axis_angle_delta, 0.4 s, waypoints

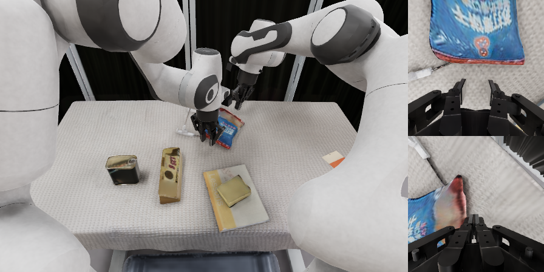R 703 -151 47, -15 22 -96, 65 -71 -26, 1. L 508 -21 42, -2 0 -100, -61 -79 1, 32. Camera -141 -16 669, 73 1 -69, 0 -100 -2

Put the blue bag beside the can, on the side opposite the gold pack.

right position: 0.0 0.0 0.0; rotation: -0.77 0.09 0.63 0.1; gripper: 0.0
left position: 0.1 -0.2 0.1; rotation: -0.23 -0.88 0.42 0.5; gripper: 3.2
